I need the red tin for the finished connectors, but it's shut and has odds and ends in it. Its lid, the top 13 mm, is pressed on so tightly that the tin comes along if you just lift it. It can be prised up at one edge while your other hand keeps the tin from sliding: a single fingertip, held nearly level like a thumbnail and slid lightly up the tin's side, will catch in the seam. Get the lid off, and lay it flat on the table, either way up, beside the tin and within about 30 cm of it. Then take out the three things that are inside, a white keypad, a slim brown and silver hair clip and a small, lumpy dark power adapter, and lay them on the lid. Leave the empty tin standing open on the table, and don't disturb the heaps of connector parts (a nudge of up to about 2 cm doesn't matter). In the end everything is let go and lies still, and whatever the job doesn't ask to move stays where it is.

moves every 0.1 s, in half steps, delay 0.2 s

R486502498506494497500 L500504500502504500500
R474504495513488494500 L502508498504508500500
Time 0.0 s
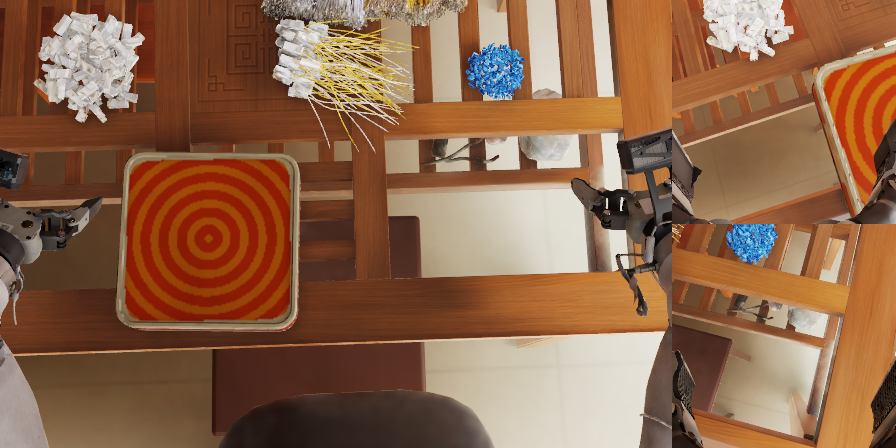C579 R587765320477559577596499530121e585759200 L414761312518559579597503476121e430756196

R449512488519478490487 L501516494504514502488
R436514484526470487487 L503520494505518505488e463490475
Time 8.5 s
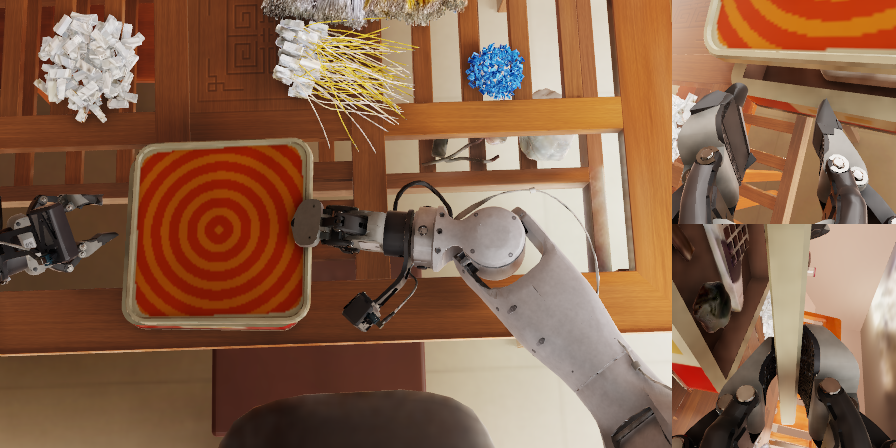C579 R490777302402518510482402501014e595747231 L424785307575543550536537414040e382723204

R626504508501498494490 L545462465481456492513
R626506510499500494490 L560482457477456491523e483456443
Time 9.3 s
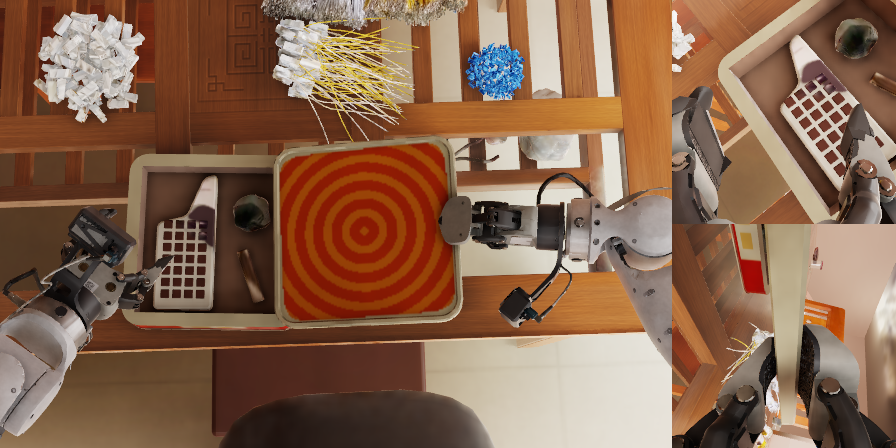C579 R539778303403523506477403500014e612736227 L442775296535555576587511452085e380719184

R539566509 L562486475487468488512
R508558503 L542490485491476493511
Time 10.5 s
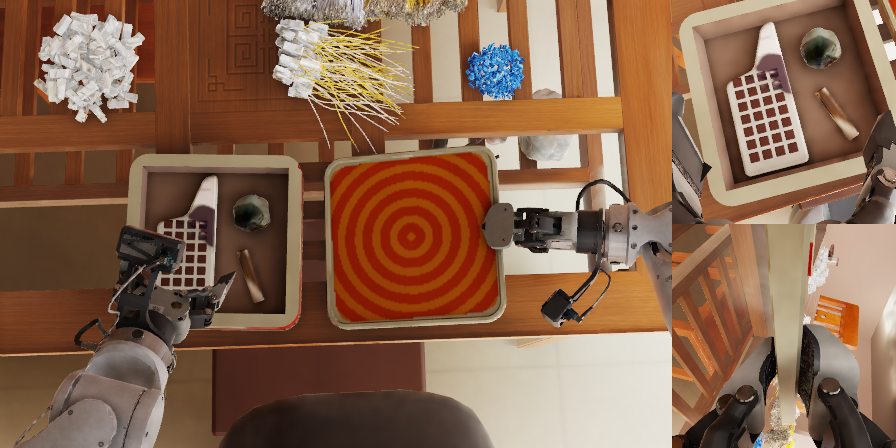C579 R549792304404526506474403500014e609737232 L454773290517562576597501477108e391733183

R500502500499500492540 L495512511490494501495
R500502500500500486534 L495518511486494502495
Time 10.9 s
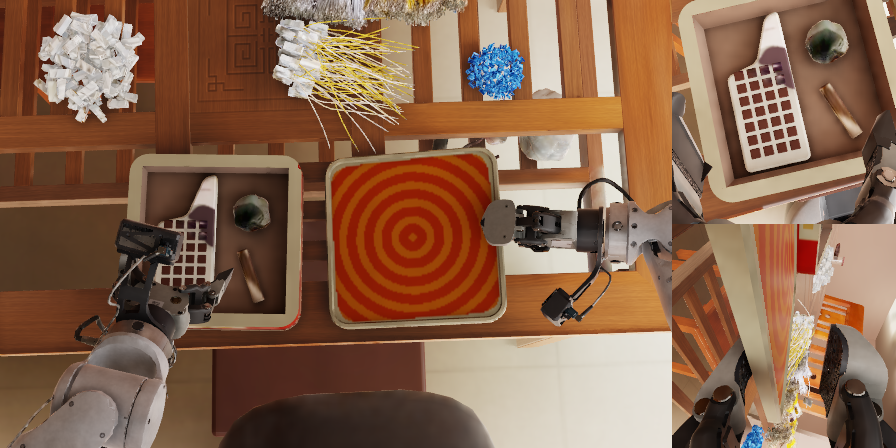C579 R549792305405531507469405501061e610736231 L453776292513568572598500481104e392735187

R508496497502500486535e527474495 L493522521480490501491
R514492500501500488522e525472497 L494524519480490501494
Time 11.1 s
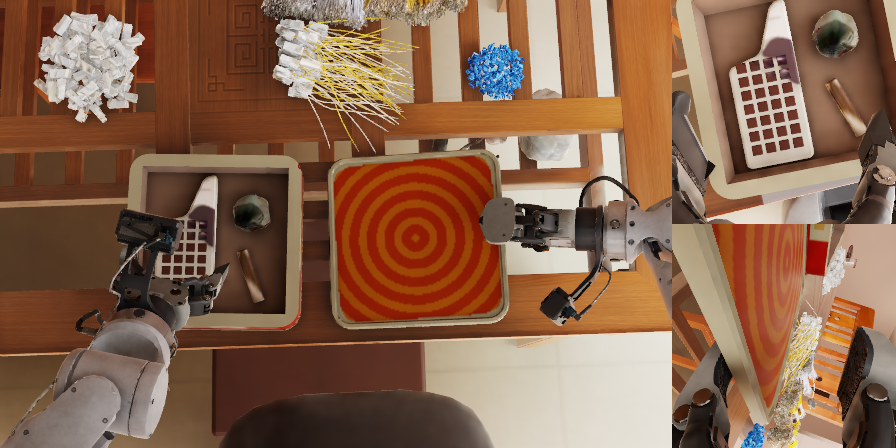C579 R549793304407537506463407501088e613734230 L452779293511574566599500484099e393738191

R536488499499498490519 L494524519482492502491
R550482502501500492510 L492526517480492501493
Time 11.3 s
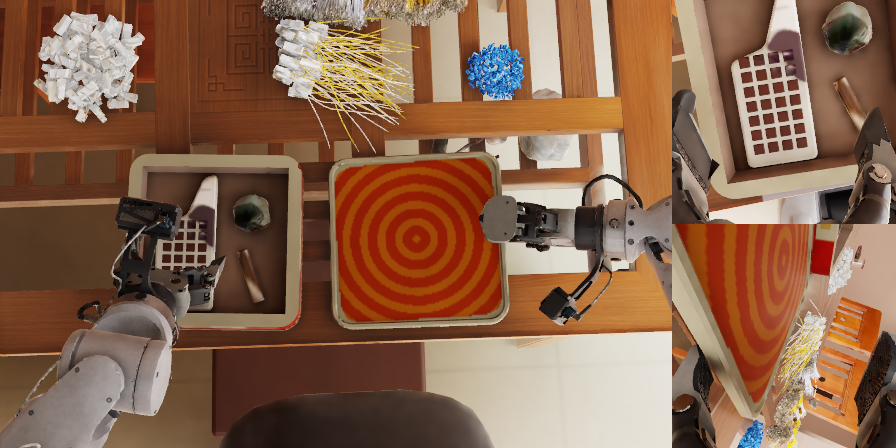C579 R550792304409541507459409500108e615732230 L451782295508579561599499488094e395739196

R558478503497506496506 L494526513480490501495
R556472503494512497500 L496526514480490501500
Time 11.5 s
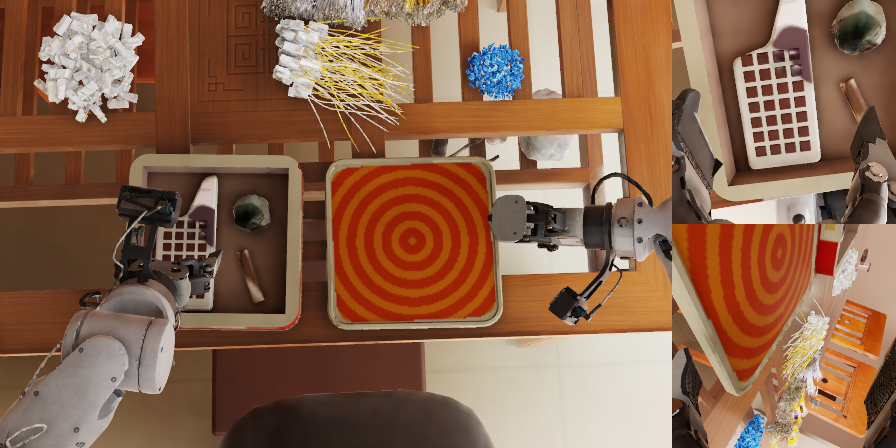C579 R555790304410543506457410500117e617730229 L450785296505584554600499491089e397741200

R560460502482528498500 L497530512480492501500
R569450497470544498500 L497530512480492501500
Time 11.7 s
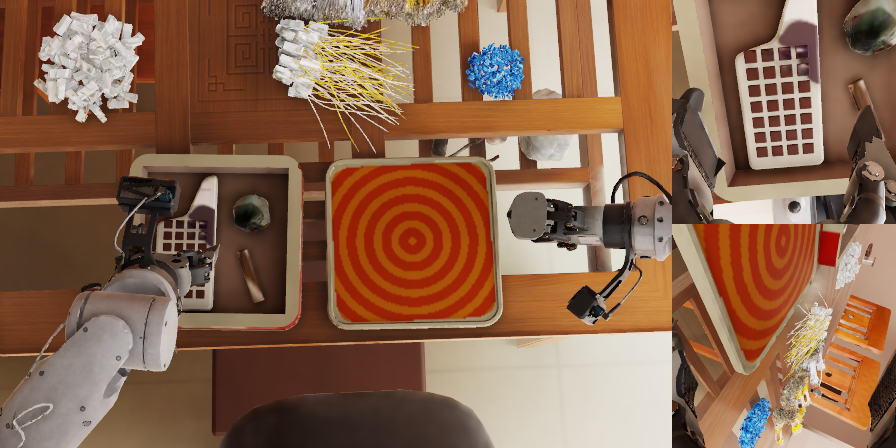C579 R560787305410543509457410504118e620727227 L449788297503588548600499495087e399742205

R564450488470542496500 L499526506482492502500e504494545
R553456482474536497500 L501522504486492502500e499490540
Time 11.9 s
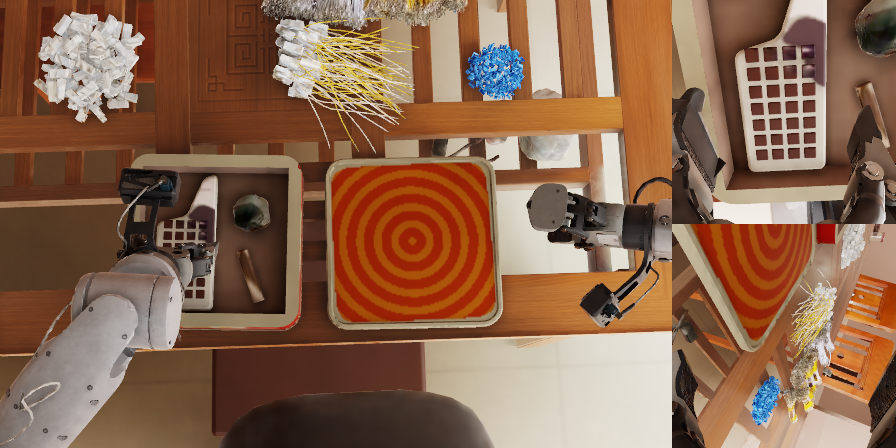C579 R566782306412544519460411521118e625721222 L448791298501591541600500498087e400742209

R532468484482524498500 L500516502492498503500
R524480485488516497500 L500512500
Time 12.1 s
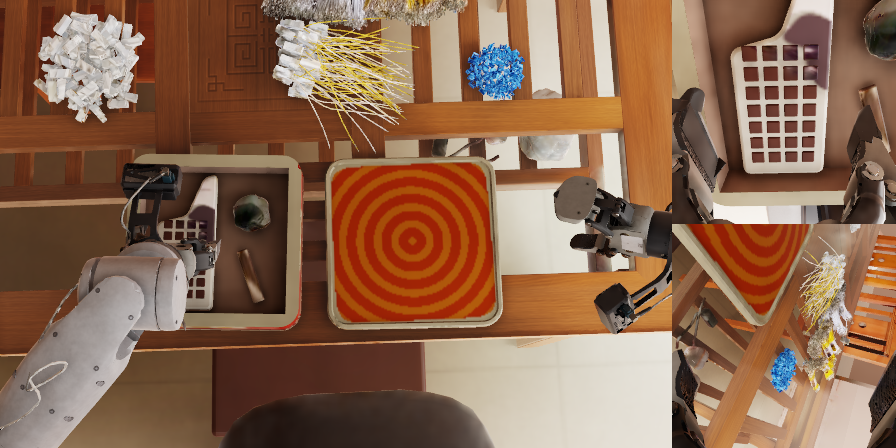C579 R571776305415546527464413534118e629715217 L448793298499593536600500502087e401742213

R511490491494508497500 L502506498
R505498495 L502504498
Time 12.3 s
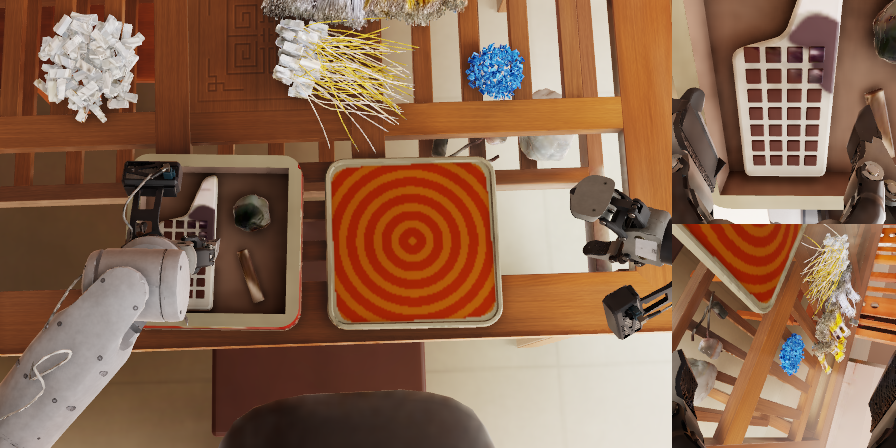C579 R574774304417547530466415540118e631710214 L448794299499594535600501502087e401741214

hold
hold
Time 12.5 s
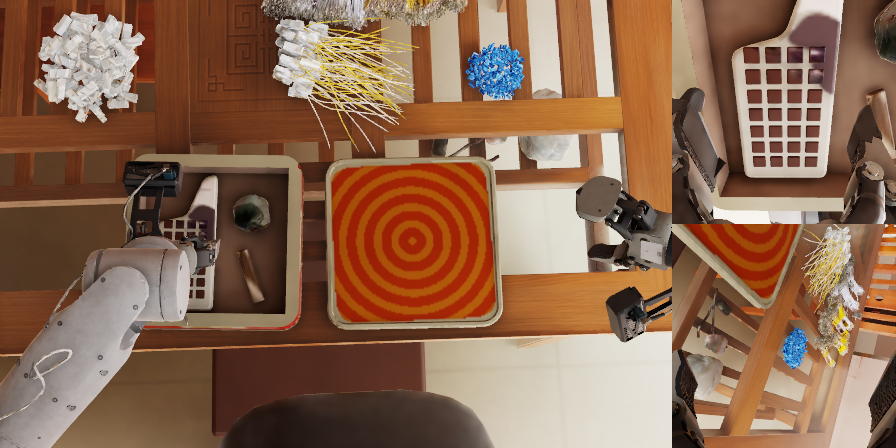C579 R574774303418548530466416541118e632709213 L448795299499594535600501502087e401741214

hold
hold
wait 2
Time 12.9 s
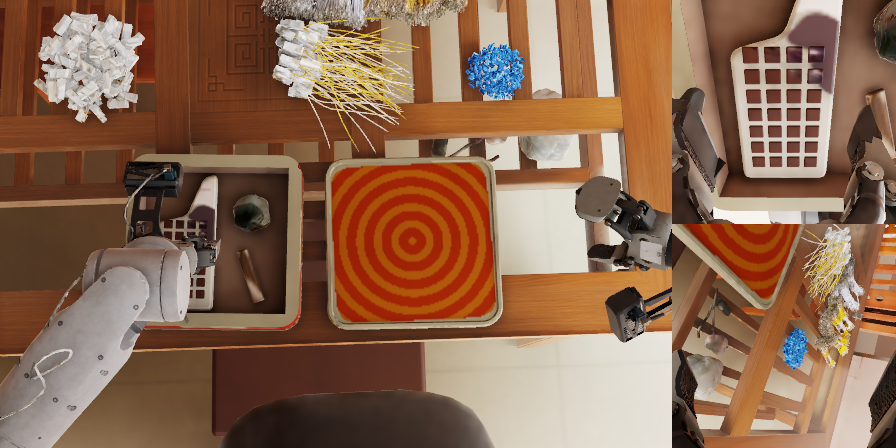C579 R574774303418549530465416541118e632709213 L448795298499594535600501501087e401742214

hold
L500512500
L500524500
L502538498
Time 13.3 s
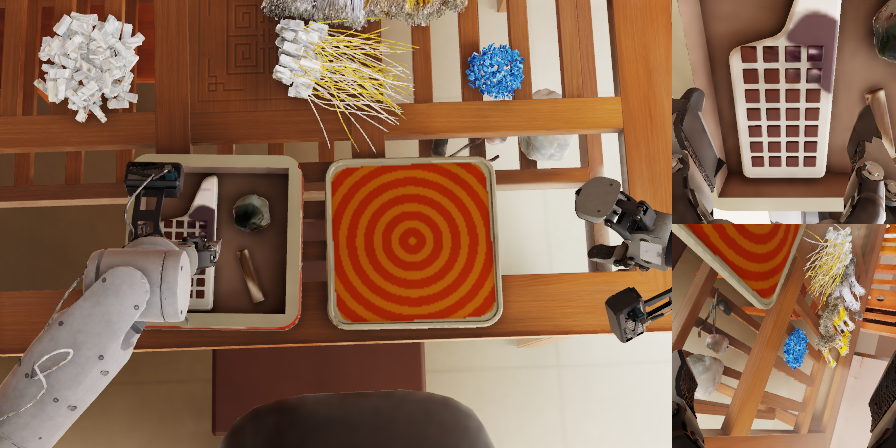C579 R574774303418549530465416541118e632709213 L448795299499594535600501501087e401742214

L502544498
L502536496
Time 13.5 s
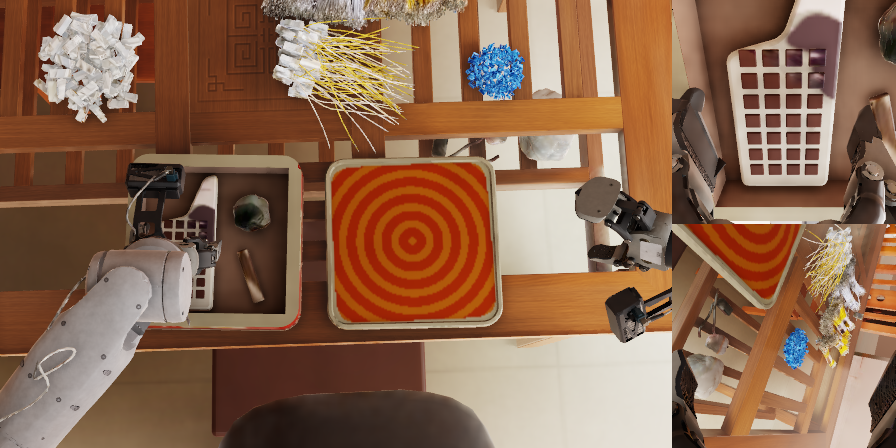C579 R574774303418549530465416541118e632709213 L448799299499594535600501501087e402743213

L500526498e496498500
L500514500e492494503
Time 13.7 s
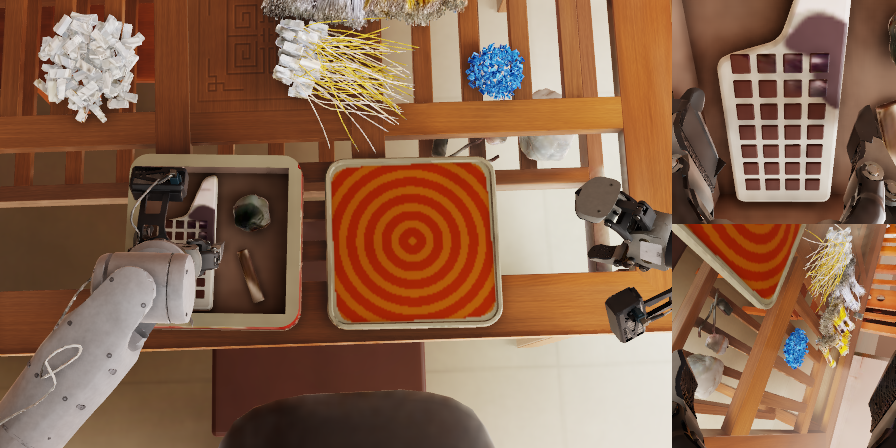C579 R574774303418549530465416541118e632709213 L449803298499594535600501501087e403743213

L496508500
L496502501502500500460
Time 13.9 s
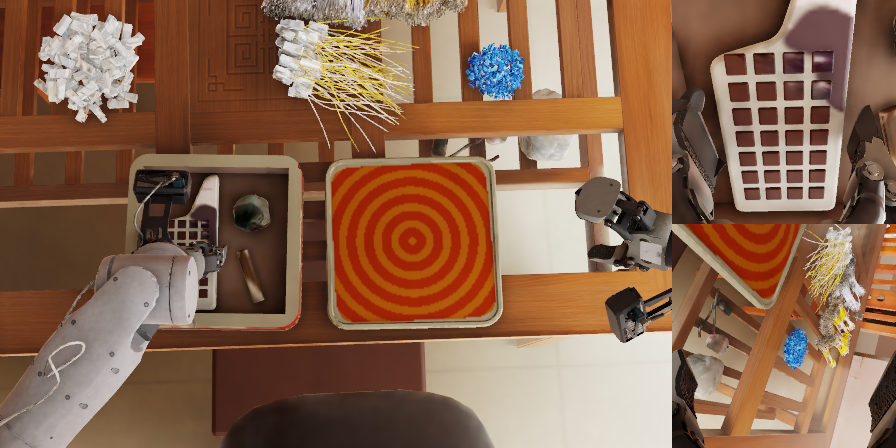C579 R574774303418549530465416541118e632709213 L449805298499594535600500501087e403743213

L498500502502500500460
L498492500500500500460
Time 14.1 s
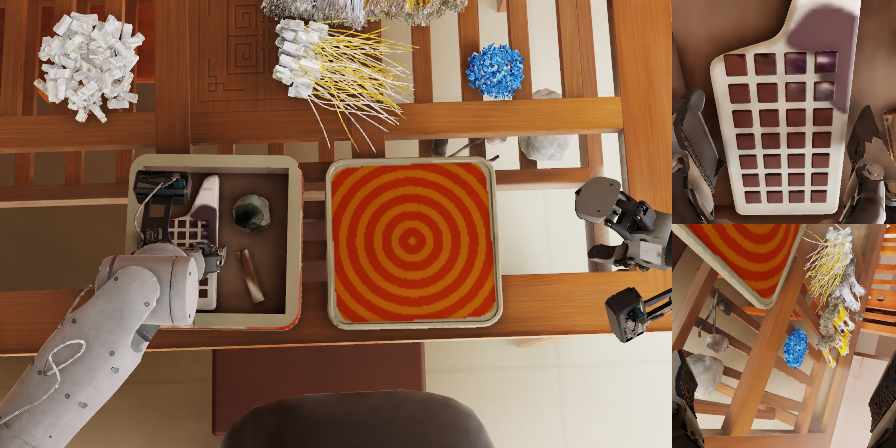C579 R574774303418549530465416541118e632709213 L449805299499594535600500501083e402743213

L496484500500500500460
L496460501500500500460
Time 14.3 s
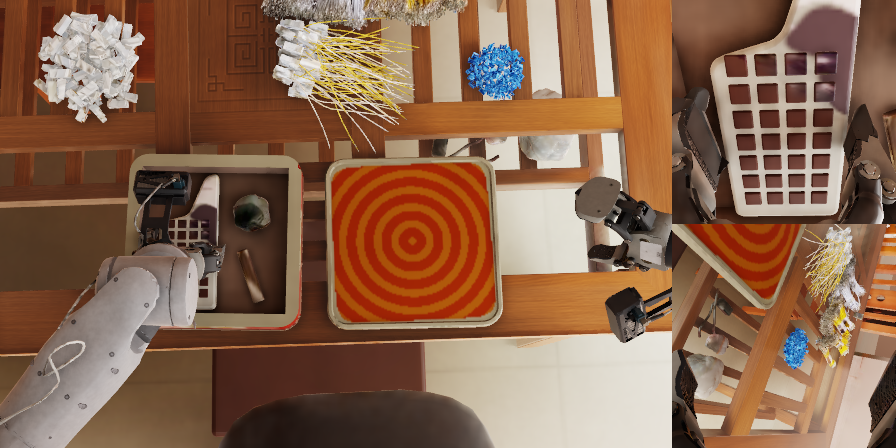C579 R574774303418549530465416541118e632709213 L449805298499594535600500501083e402743213

L498440504
L499436508
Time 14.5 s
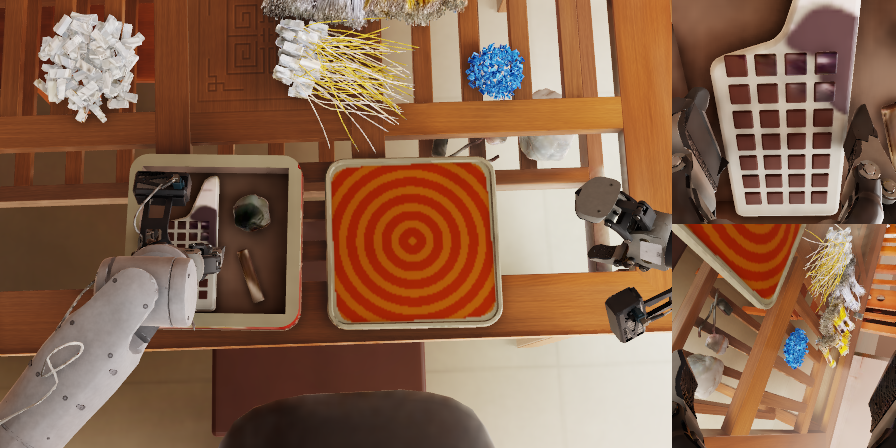C579 R574774303418549530465416541118e632709213 L449802297500594534600500501083e401742213

L497442508
L495466507e482480514
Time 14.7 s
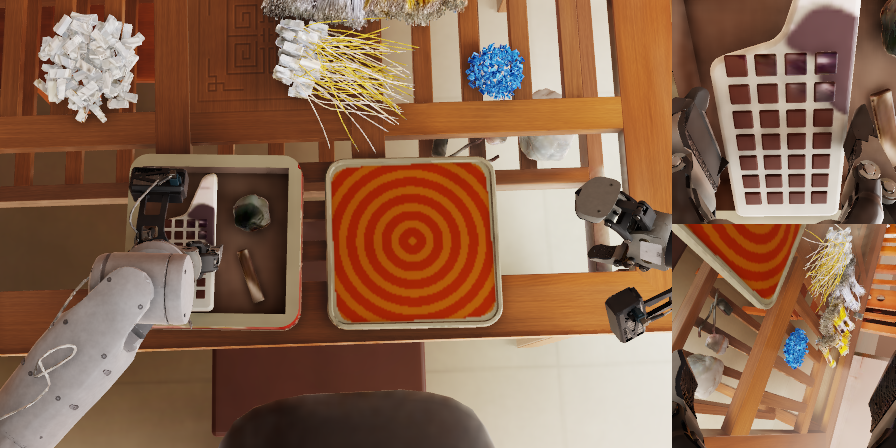C579 R574774303418549530465416541118e632709213 L449796298500594534600500501083e400741214

L495484507e487486510
L496496501
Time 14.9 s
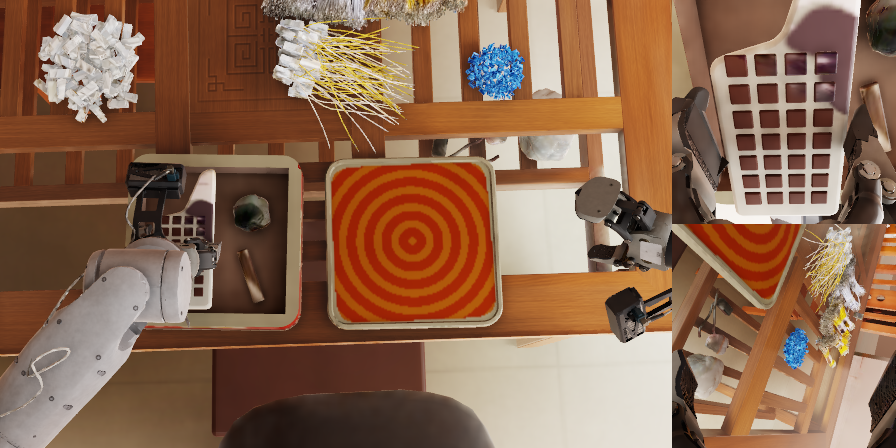C579 R574774303418549530465416541118e632709213 L449792298500594535600500501083e398739216

hold
hold
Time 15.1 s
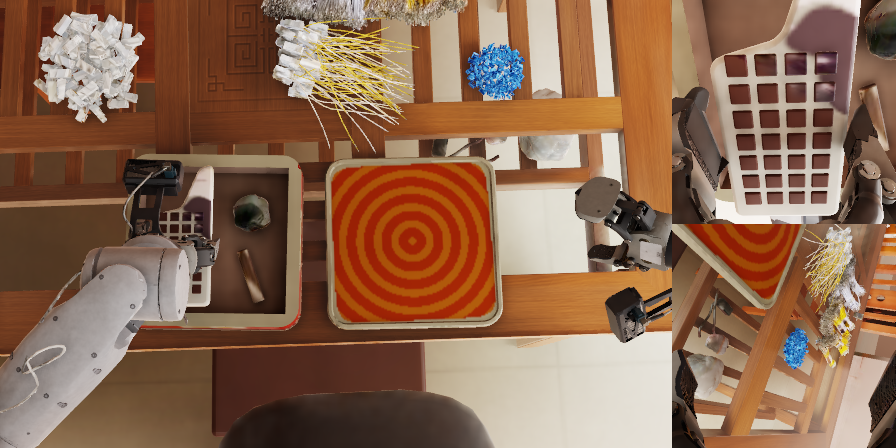C579 R574774303418549530465416541118e632709213 L449792298500594535600500501083e398738216

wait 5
L518500502
L536500502
L570498503500506500490
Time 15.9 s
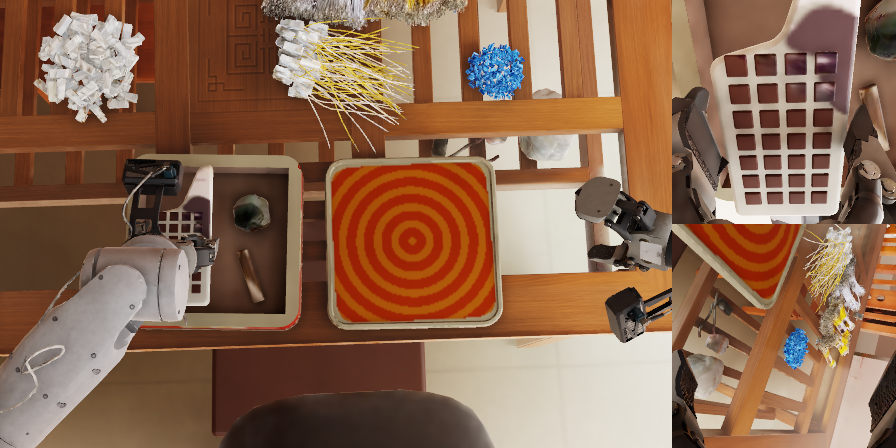C579 R574774303418549530465416541118e632709213 L449792299499594535600501501083e398739217

L590498505500508500490
L614498508502512500490
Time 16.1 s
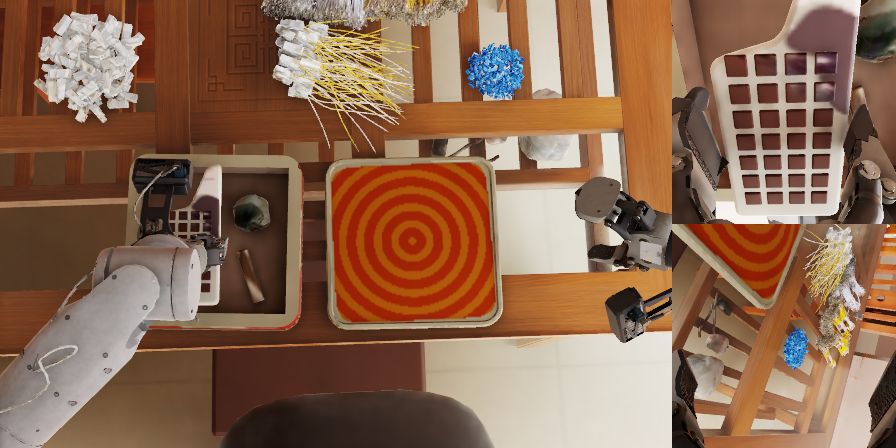C579 R574774303418549530465416541118e632709213 L455792299499594535600501500083e401740220

L626498510502514500490
L634496507500514498490
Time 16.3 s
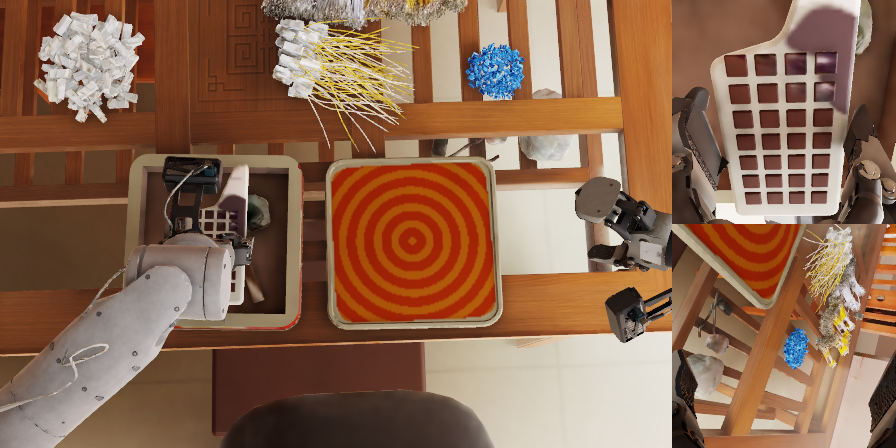C579 R574774303418549530465416541118e632709213 L466792300500593536600501497083e407742225

L632496508500512500490
L630496508500512500490
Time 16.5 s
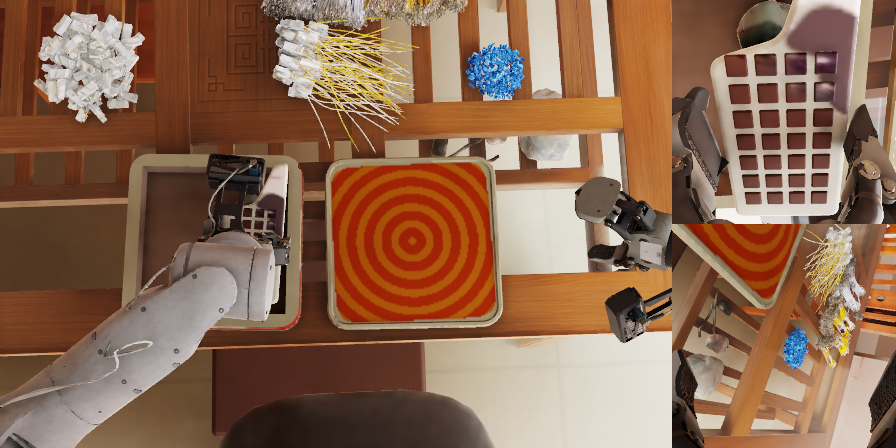C579 R574774303418549530465416541118e632709213 L479791300502593536600501492083e415743231

L632496508500514500490
L628504508500514500490
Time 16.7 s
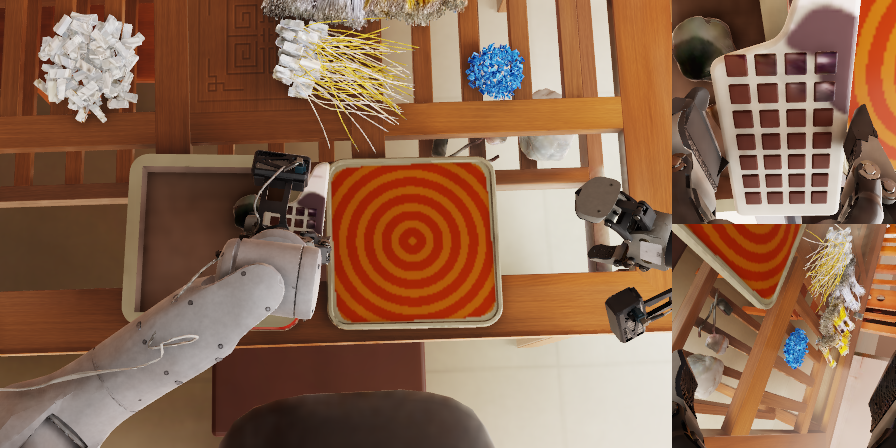C579 R574774303418549530465416541118e632709213 L492791301503593536599501488083e424743236

L628512508500512500490
L588536505500508500490
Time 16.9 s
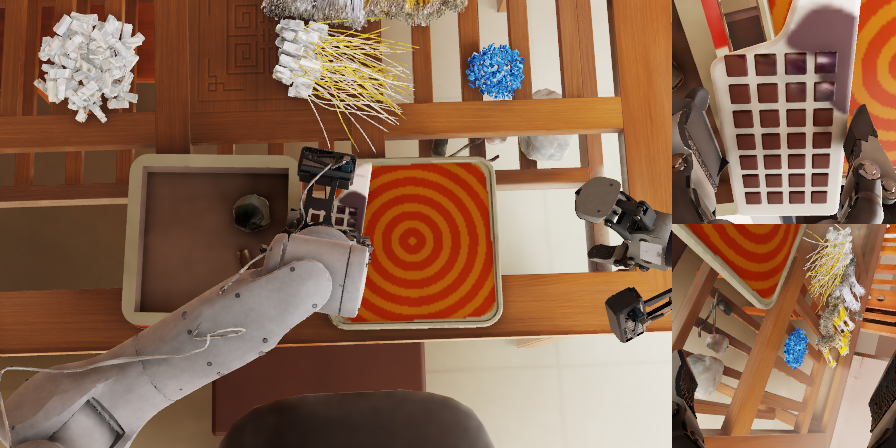C579 R574774303418549530465416541118e632709213 L505791302505593535599501483083e435743240

L552556501
L517558496e536518472
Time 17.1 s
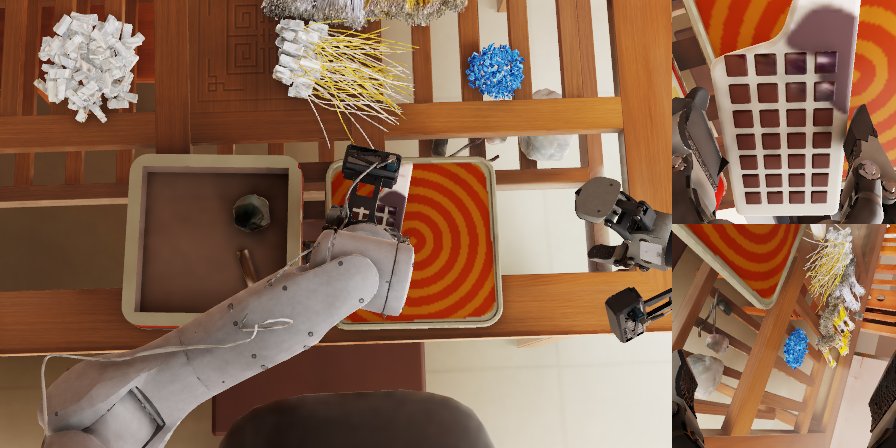C579 R574774303418549530465416541118e632709213 L516793303507593536598501480083e442743240

L507542493e524516473
L502522496498498500514
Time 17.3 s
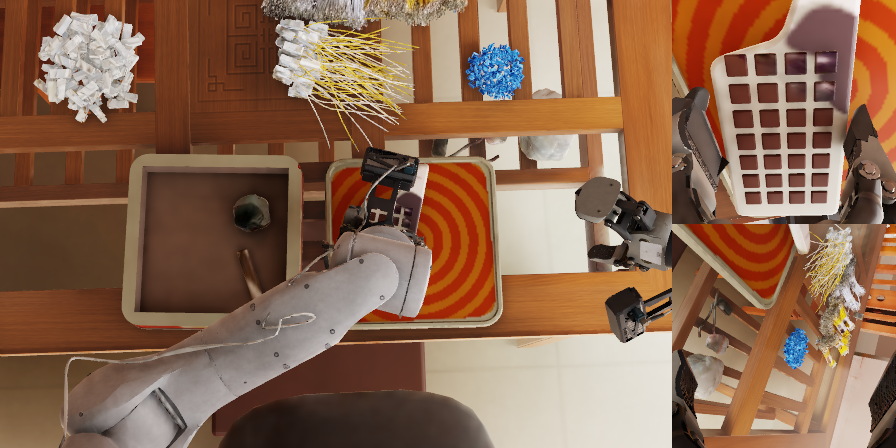C579 R574774303418549530465416541118e632709213 L517800303506593536598502480083e446744238

L502510498498498500511
L504500500500500500509
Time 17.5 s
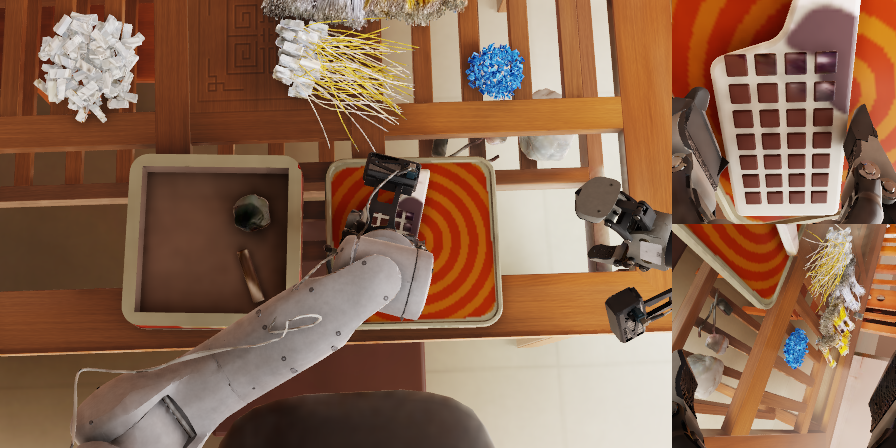C579 R574774303418549530465416541118e632709213 L517803303506593535598501480083e448745237

hold
hold
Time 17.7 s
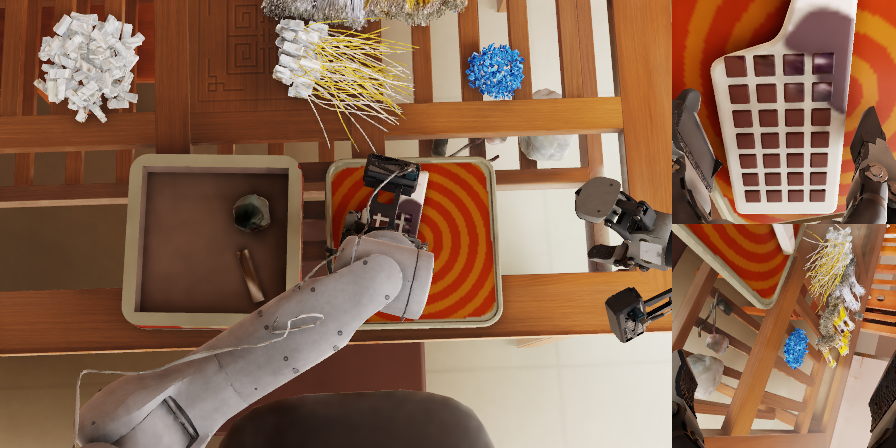C579 R574774303418549530465416541118e632709213 L518803303506593535598501480092e448745237

hold
hold
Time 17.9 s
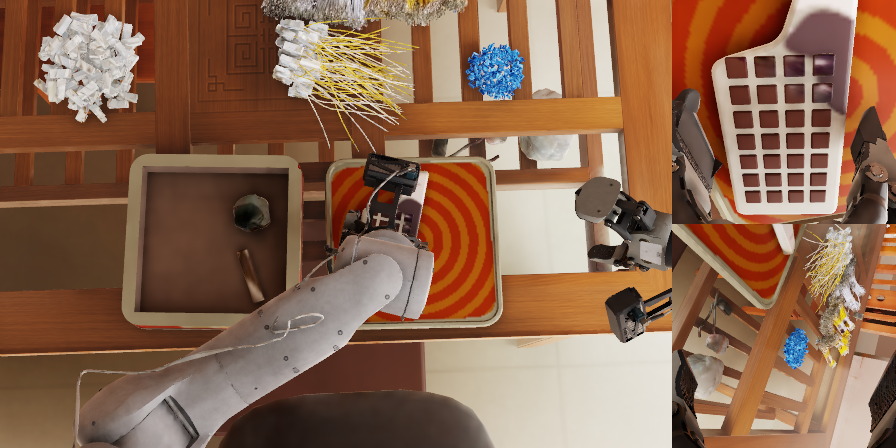C579 R574774303418549530465416541118e632709213 L518803303506593535598501480092e448745237

R490502499496504500500 L500480498
R478502497492510499500 L500458498
R461502493488516500490 L498428504
R451502490484522500490 L493412505504502499500
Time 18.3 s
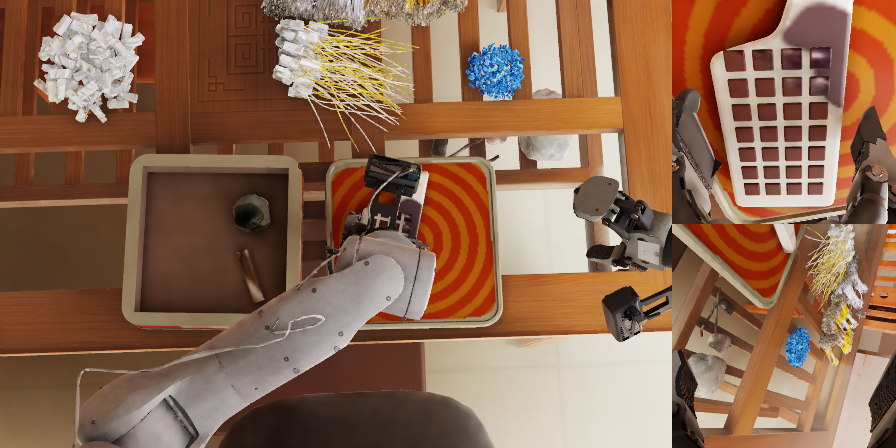C579 R572774304420550532466417545118e632708213 L518799302506594535598501480092e448744238

R431504485478528499483 L461402507511508495500e412450560
R417506484474534499488 L427400507515512494500
